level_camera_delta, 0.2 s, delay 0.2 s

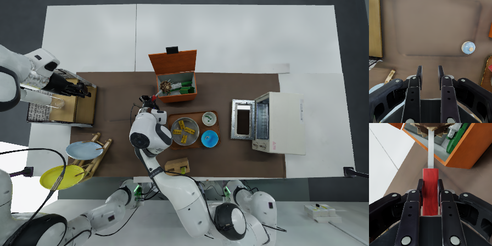R -190 663 200, -10 74 66, 58 58 -57, 22. L -468 529 183, 5 100 0, 99 -5 11, 27. Camera 874, 0 100 9, 100 0 0

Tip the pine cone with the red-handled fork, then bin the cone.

R507451512455497542478 L492503504500498505501
